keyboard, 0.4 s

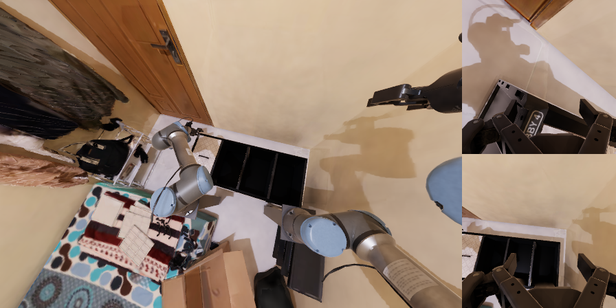R 391 322 238, 8 87 48, 98 1 -18, 88. L -474 1285 712, 42 86 27, 86 -48 19, 88. Camera 1598, -9 94 33, 100 10 0

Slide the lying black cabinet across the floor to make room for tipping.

L> d7 w13 e1 x1
